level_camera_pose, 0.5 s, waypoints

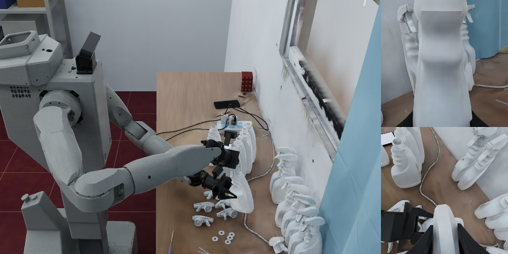R 168 1095 1364, 47 67 57, 85 -16 -51, 25. L 192 1268 1373, 83 -5 -56, -55 12 -83, 35. Base. Camera 1404, 0 56 83, 100 0 0
R542774591547567557585484449025 L548817593583495444445512417035 B500500500

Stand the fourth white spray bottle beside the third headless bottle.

R542772591528571564596482479000 L549816594575496434435514425000
